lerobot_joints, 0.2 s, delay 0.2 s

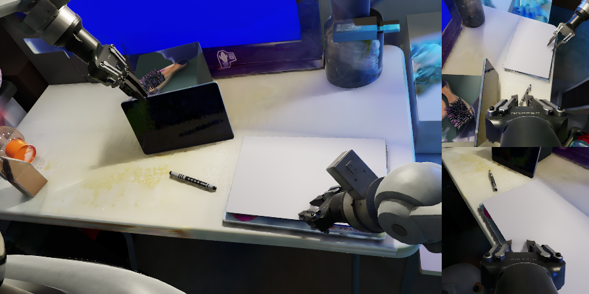R joints -125 -31 52 128 82 -7 6, 376 -115 37, 38 56 -74, 82 -57 0, 31. L joints 106 48 -56 -83 -75 24 69, 498 208 244, -1 -45 -89, -96 -23 13, 16. Camera -9 -215 690, 60 35 -72, 23 -94 -27
{"right_j1.pos": -124.6, "right_j2.pos": -31.0, "right_j3.pos": 51.9, "right_j4.pos": 128.4, "right_j5.pos": 82.0, "right_j6.pos": -7.4, "right_j7.pos": 5.8, "right_grip.pos": 31, "left_j1.pos": 106.4, "left_j2.pos": 48.2, "left_j3.pos": -56.5, "left_j4.pos": -82.8, "left_j5.pos": -75.3, "left_j6.pos": 23.6, "left_j7.pos": 69.1, "left_grip.pos": 16}

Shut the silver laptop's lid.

{"right_j1.pos": -106.8, "right_j2.pos": -22.1, "right_j3.pos": 46.9, "right_j4.pos": 131.2, "right_j5.pos": 82.6, "right_j6.pos": -18.7, "right_j7.pos": -3.2, "right_grip.pos": 99, "left_j1.pos": 106.4, "left_j2.pos": 48.3, "left_j3.pos": -56.4, "left_j4.pos": -82.8, "left_j5.pos": -75.4, "left_j6.pos": 23.6, "left_j7.pos": 69.0, "left_grip.pos": 85}
